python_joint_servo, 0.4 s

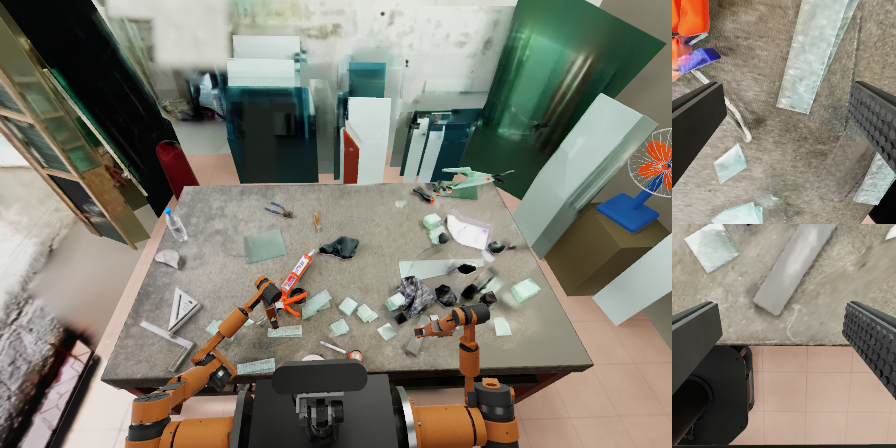R joints 121 -66 -84 -117 30 134 10, 362 -401 204, 23 1 -97, -1 -100 -1, 73. L joints -119 -89 135 -86 -20 105 26, 508 225 94, 2 0 -100, -96 -29 -2, 73. Camera -116 -14 1408, 67 -3 -74, -5 -100 0
right.servo_j([2.111, -1.156, -1.475, -2.042, 0.527, 2.344, 0.167])
right.gripper.move(0.073)
left.servo_j([-2.072, -1.555, 2.354, -1.497, -0.352, 1.825, 0.461])
left.gripper.move(0.073)

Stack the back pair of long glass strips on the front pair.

left.servo_j([-2.067, -1.562, 2.497, -1.394, -0.390, 1.688, 0.646])
